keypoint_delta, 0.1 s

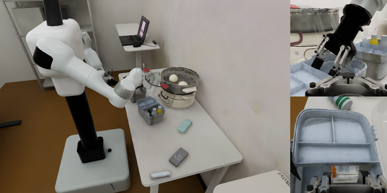R -65 770 1119, -3 82 56, 91 -21 37, 48. L -131 724 1074, 89 19 -41, -42 1 -91, 0. Camera 822, 0 59 80, 100 0 0

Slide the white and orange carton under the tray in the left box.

R499501509514504493494509486 L499502500500502501500502501
